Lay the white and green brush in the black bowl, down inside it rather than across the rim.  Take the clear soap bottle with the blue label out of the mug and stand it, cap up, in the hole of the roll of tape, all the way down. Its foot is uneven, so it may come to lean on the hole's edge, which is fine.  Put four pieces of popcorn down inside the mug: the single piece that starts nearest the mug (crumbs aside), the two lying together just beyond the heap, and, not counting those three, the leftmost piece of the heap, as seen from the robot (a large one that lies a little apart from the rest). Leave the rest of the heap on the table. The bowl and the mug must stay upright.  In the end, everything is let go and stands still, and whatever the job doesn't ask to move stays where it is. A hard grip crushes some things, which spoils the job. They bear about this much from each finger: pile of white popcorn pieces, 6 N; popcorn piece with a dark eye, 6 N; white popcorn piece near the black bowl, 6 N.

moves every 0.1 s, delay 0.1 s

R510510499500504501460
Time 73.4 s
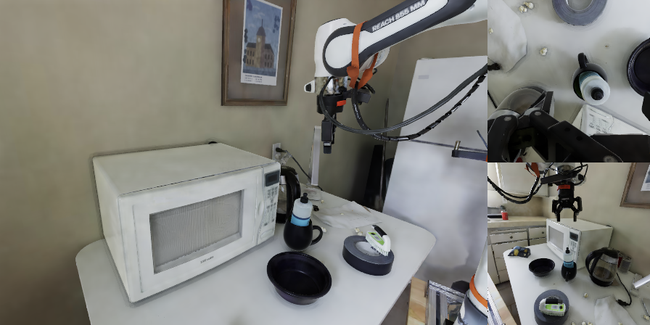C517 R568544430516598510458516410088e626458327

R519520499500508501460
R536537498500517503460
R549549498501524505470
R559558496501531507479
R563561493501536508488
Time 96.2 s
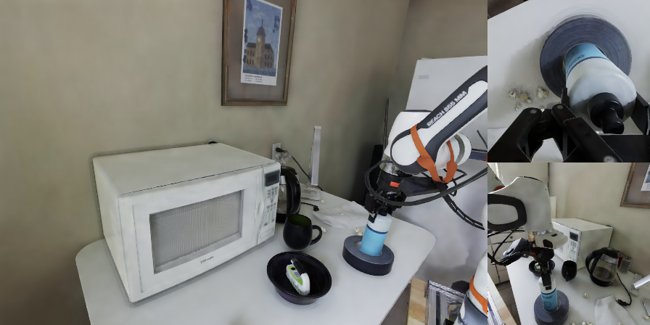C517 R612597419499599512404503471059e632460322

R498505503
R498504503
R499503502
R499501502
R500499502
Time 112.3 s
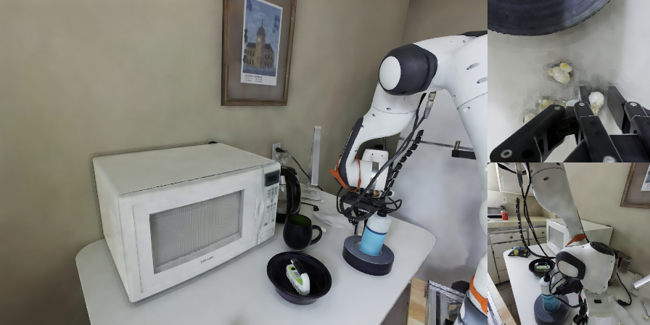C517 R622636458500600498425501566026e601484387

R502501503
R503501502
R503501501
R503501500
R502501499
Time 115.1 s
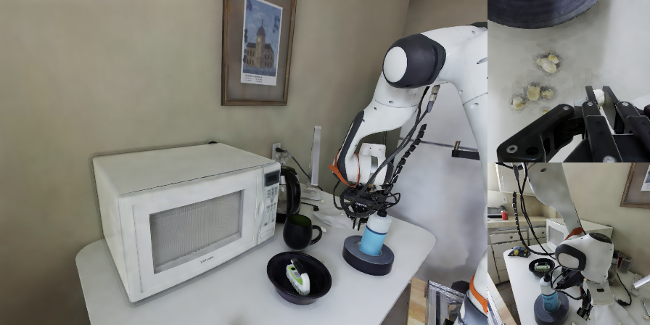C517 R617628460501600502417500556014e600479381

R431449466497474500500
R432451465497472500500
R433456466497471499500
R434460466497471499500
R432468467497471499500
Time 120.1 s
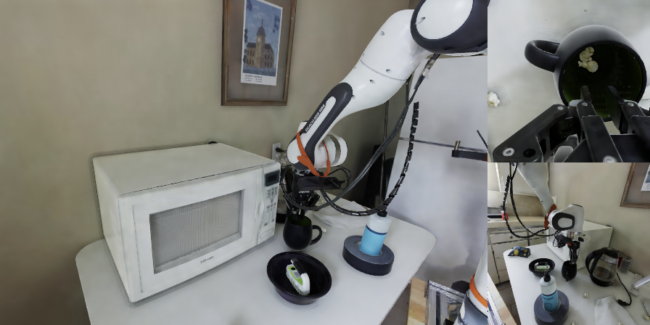C517 R556609444500600502403500477022e593468361

R584480524498484498500
R574499531498482498515
R560515537498482498515
R538533541497483499513
R522549547497484499500
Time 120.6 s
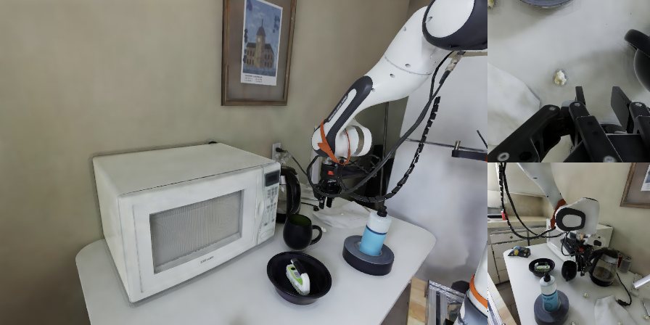C517 R583605456499600502409500459036e601468364

R509554538498488498500
R502553528499491498500
R498537518500494499500
R496519511500497499500
R496505508
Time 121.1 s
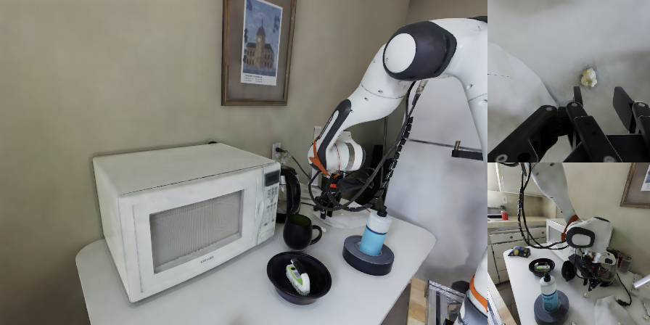C517 R588622465501600499415500447038e596478378

R497497507
R498496505
R498497502
R499498501
hold
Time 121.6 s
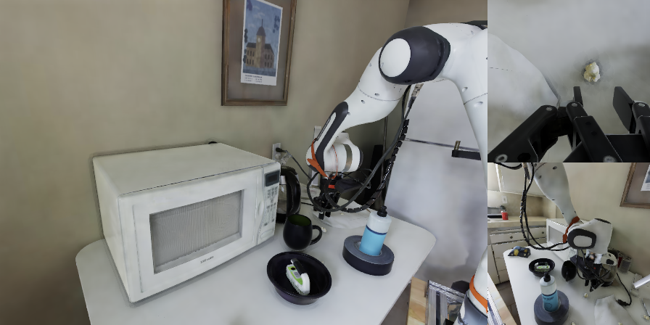C517 R588622467501600500415501447038e595479379

hold
hold
hold
hold
hold
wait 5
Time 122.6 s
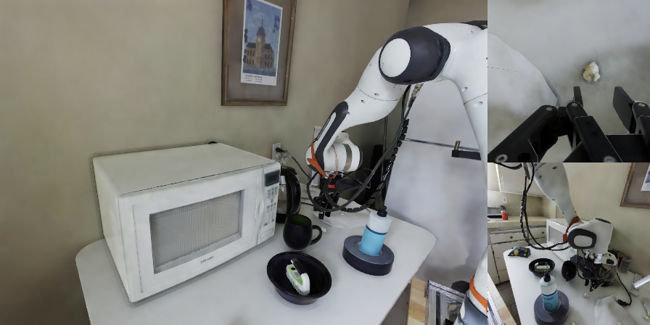C517 R587622467501600500415501447038e595480380

R500509498500499500500
R501519496
R501529496
R501537497500498501500
R502535501
R502531504
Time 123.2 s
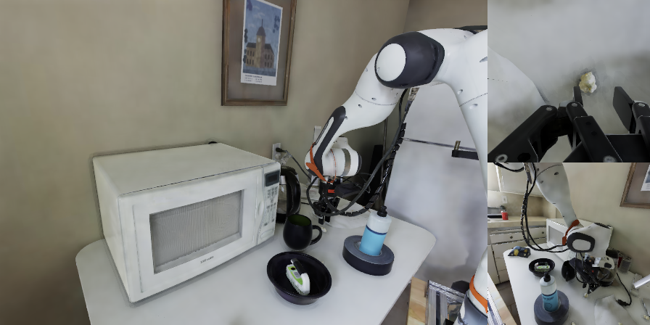C517 R587629464500600497416499446038e594482382

R501524507503500500500
R500519508504500500500
R499513508504500500500
R499509507503500500500
R500506507503500500500
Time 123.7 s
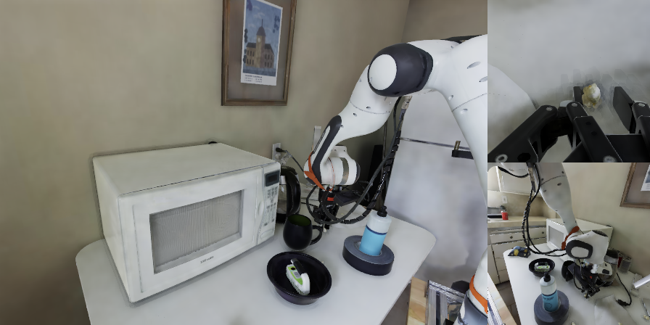C517 R587635464501600497416499445038e593485385

R501504507503500501500
R501504506503500501500
R501505506
R501505505
R500504503
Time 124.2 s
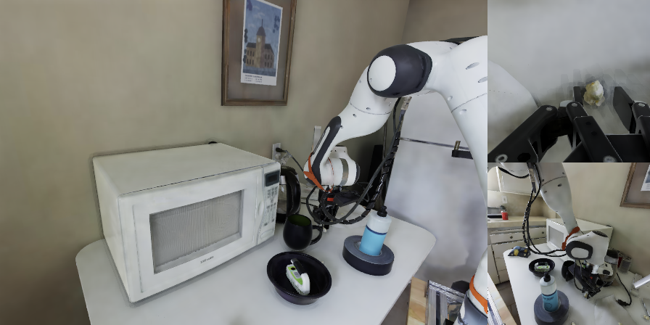C517 R588636466500600499416500446038e593486386

R500502501
hold
hold
hold
hold
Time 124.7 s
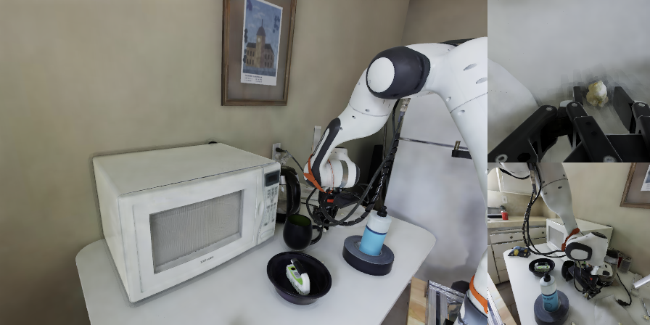C517 R588637466500600500416500445038e593487387

R500499500500500500480
R500499500500500500480
R500499500500500500483
R500499499500500500492
hold
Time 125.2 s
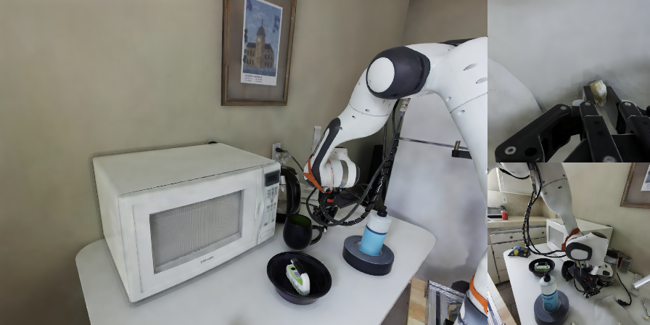C517 R588636466500600500416500445018e593486386

hold
R500485499
R500470499
R495445495
R491424488499499499500
R478416471498498499500
R466416455497499499500
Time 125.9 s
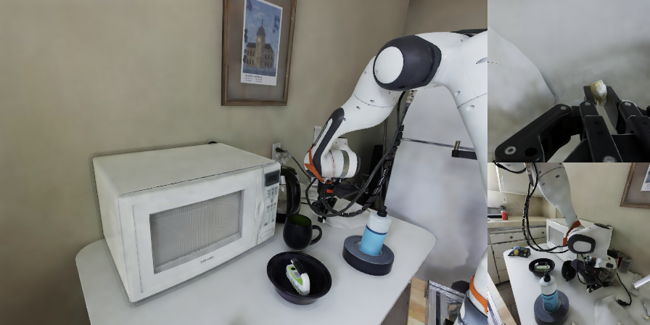C517 R585624469499600502417501444018e594481381

R453434439497499499500
R446452429497499498500
R445473427497500498500
R447487429497500497500
R459496441498501497500
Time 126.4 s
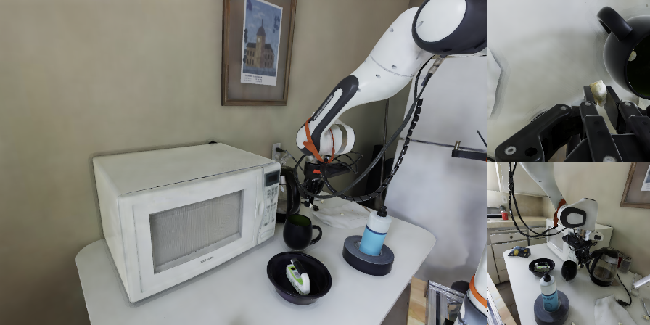C517 R561603451498600501419499441018e597468363

R471498453498501497500
R488498470
R500497483
R507497491
R508496493
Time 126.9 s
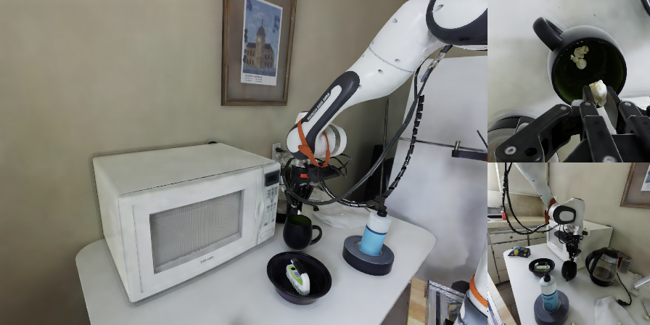C517 R551604441499600500420499441018e596466358

R507496494
R505497495
R503498497
R501499498
hold
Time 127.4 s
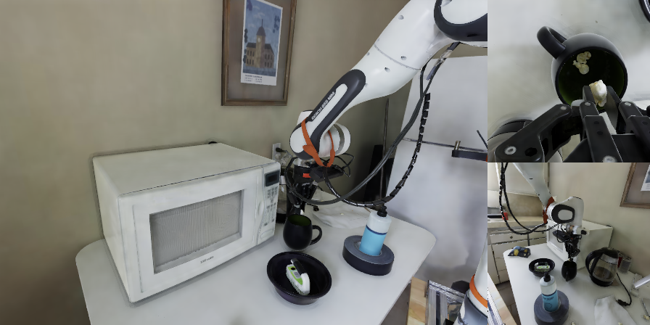C517 R553603440500600500419500442018e598465357

hold
hold
hold
hold
R499501502
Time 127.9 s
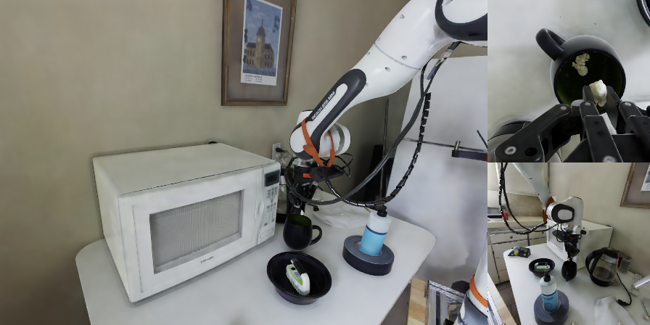C517 R553603439501600500419500442018e597465357

R499501502
R499501502
R499501502
R500512502
R500524501
R500538502
R499548503
R497547504
R496542504
R496532505502499503500
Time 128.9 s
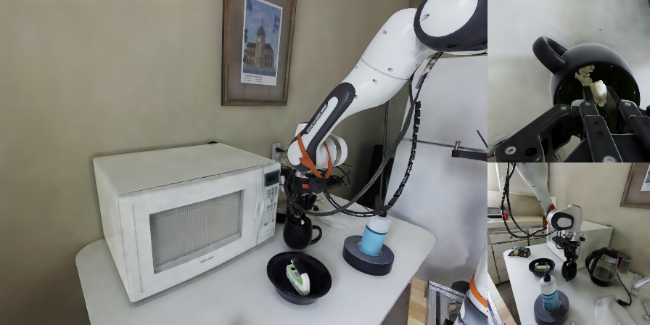C517 R555613438503600498418501442018e593469361

R495524506502499503500
R496515507502499503500
R496510507502499503500
R495507507502499503508
R495506506502499503508
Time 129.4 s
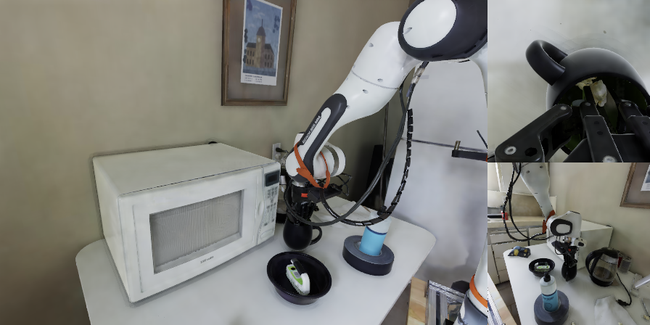C517 R555619438503600499418502442020e589471364

R495506506501499503506
R495506506501499503500
R497492505
R498478504
R501461502
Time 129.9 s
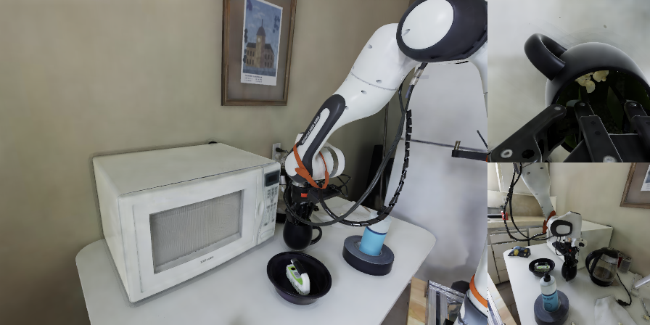C517 R553619440501600500419501442026e590471364

R505446499
R525447498
R543453498498499499500
R566470499
R582486499498498499500
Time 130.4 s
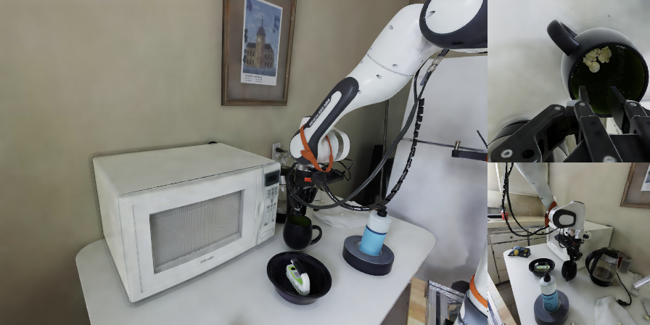C517 R560605445499600501419500441026e597467360

R590500498497497500510
R591507497497496500510
R586511498498496501508
R581513500499497502500
R578516503500497502500
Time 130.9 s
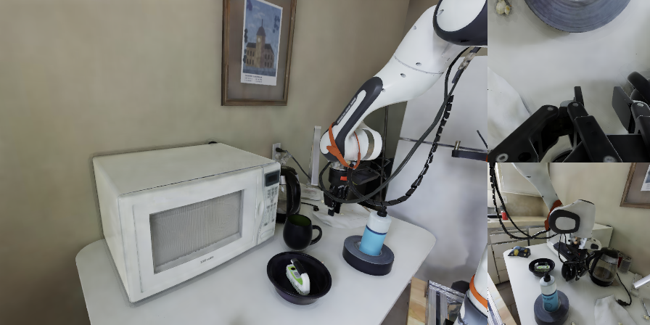C517 R594608447499600498421498439036e606465361

R577520505500497502500
R572527506500497501500
R567532507
R548533506
R532532507
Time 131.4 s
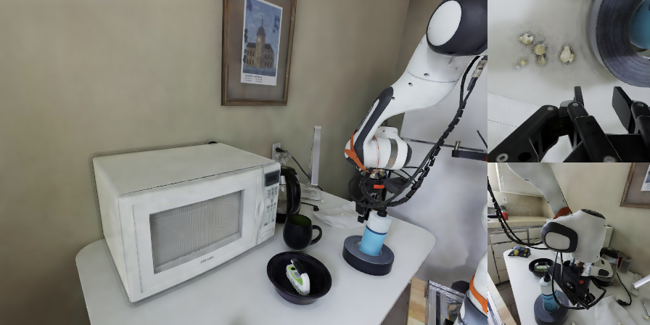C517 R619615448497600498422497437036e610468367

R513522506
R502513505
R498505505
R497500504
R499498503
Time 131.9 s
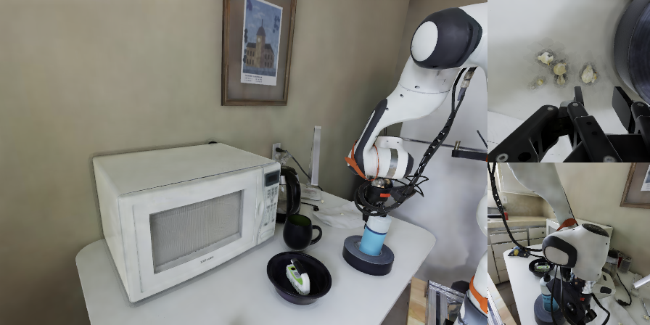C517 R625622449498600497423497436036e609472374

R500498501
hold
hold
hold
R501509497499500500490
R502518495499501500490
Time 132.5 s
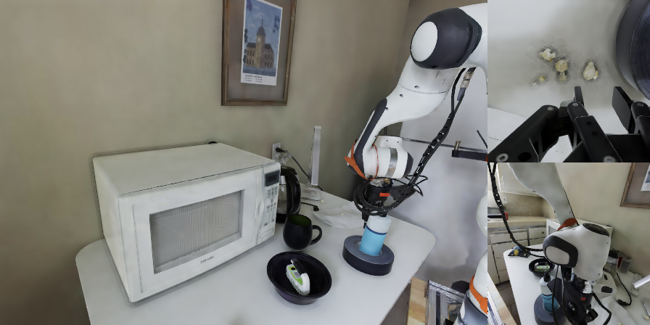C517 R625622450498600498423497436035e609472374

R502529495499501500493
R502536495
R502534496
R501530499
R501522502
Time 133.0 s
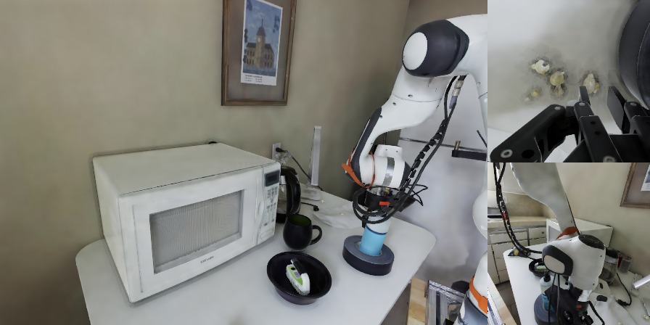C517 R625631448497600498422496437026e608476379

R500517503
R501511504
R501507503
R501504503
R500503502
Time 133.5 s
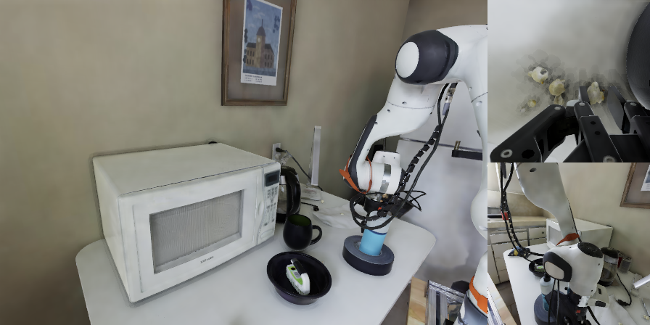C517 R625636448498600497423496437026e608479383

R500502502
R500503501
R500503501
R500502501
hold
hold
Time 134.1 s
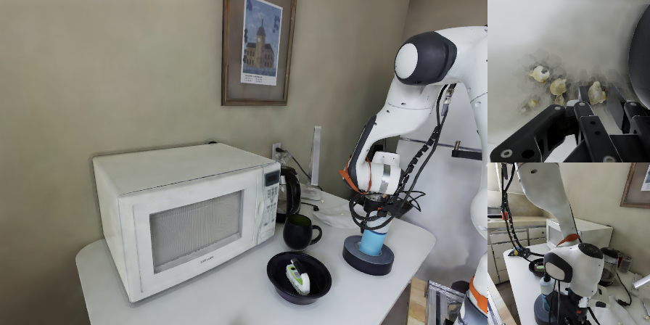C517 R625636449498600497423496437026e608479384

hold
hold
hold
R500500499500501500490
R500501499500501500490
R500501499500500500493
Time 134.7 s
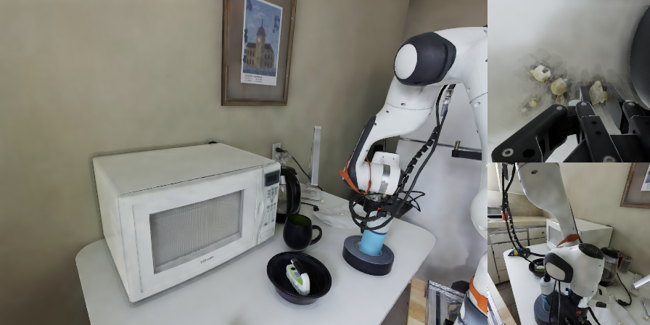C517 R625636449498600497423496437020e608479384

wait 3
R500486499
R499471499
R489448497
R477427494500501500500
R453421485
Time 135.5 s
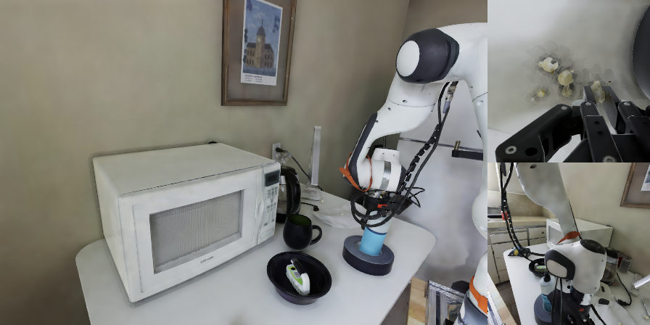C517 R625631451499600499423499436017e607477380

R435423476
R422437468499502501500
R417450465
R417462465
R418470466498502499500
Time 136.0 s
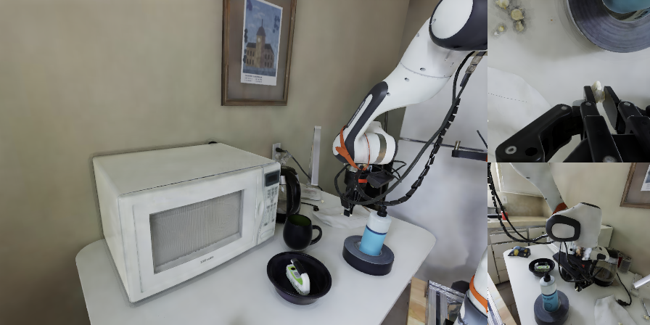C517 R599608450498600501423500436017e607466362

R419475469498502498500
R419477471498502498500
R423483474498502498500
R427487479498502497500
R447498485498502497500
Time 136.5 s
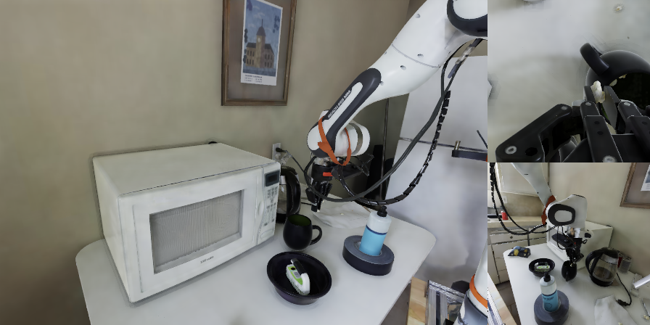C517 R565601442497600502423499436017e603464356

R465509490498502496500
R486512495497502496500
R498510499498502496500
R502505501498502497500
R502500500499502497500
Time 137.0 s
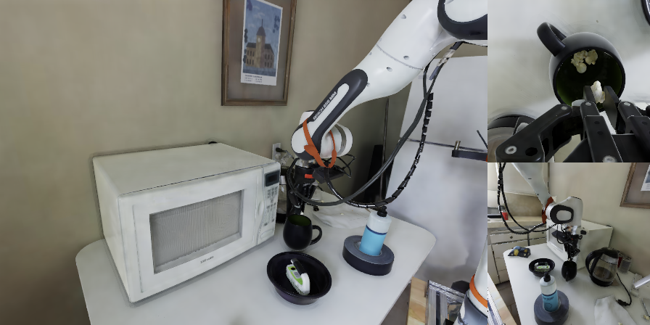C517 R553603439498600501423499436017e598465357

R502499499499502498500
R502498499499502498500
R503499498499501498500
R503499498
R503499498
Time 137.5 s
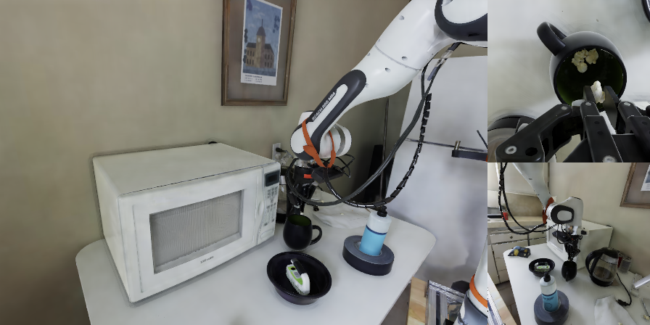C517 R553603440499600501422499437017e598465357

R502499499
hold
hold
hold
hold
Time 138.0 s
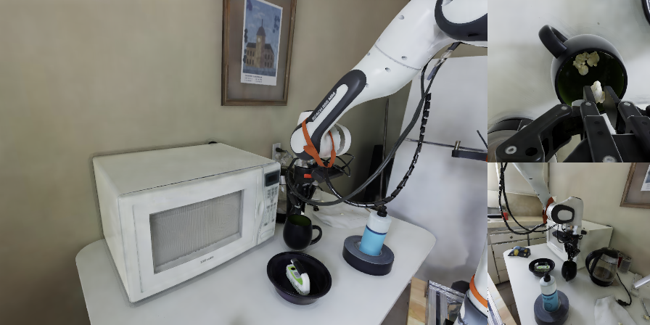C517 R554603439500600500422500437017e597465357

R499512500
R499523500
R499536500
R497546502
R495545502
R495540503
R495530504
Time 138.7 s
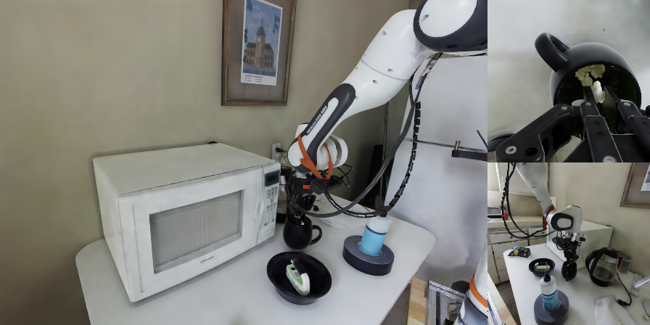C517 R555614438503600499422501438017e593469362

R495522505501499503500
R495513506501499503500
R495508506501499503500
R495505506502499503508
R495503505502499504508
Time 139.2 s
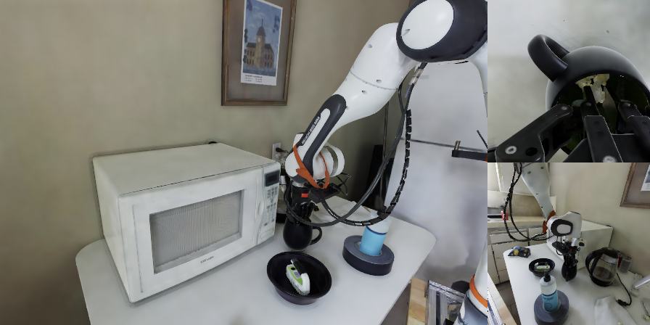C517 R554620438503600499422502438019e589472365

R496504504502499504506
R496504503501499504500
R498492502
R500479501
R500460500
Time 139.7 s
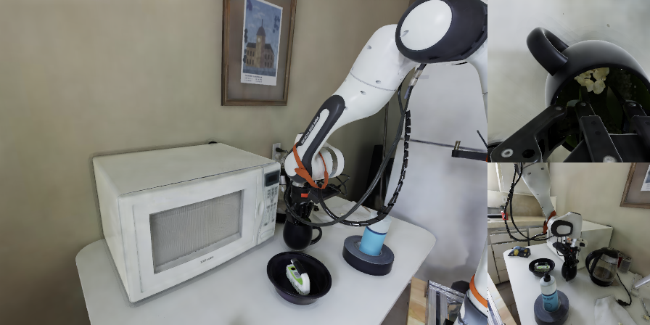C517 R553620440501600500422500437025e590471364

R500443498
R502426495
R505415493
R506414491
R507418490
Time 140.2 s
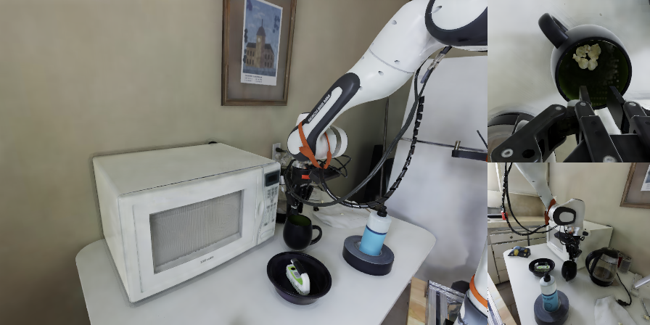C517 R552601442499600501423499436025e597466358

R507434489499502498500
R507449490499502497500
R507470491499502497540
R507484492499502497540
R507493493499502497540
